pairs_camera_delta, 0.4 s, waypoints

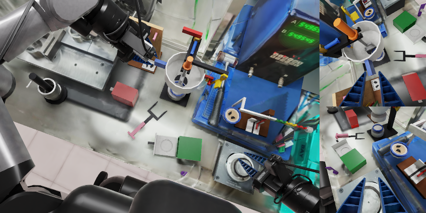R 281 172 707, -53 -38 76, 75 -63 21, 26. L -27 -153 678, 60 36 72, -59 80 9, 25. Camera 882, 6 -26 -96

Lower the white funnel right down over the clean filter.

R: position x=+0 y=+0 z=+0 grip=+1 | L: position x=+1 y=-10 z=+25 rotation rx=-19.9 ry=-2.6 rz=-15.0 grip=+1
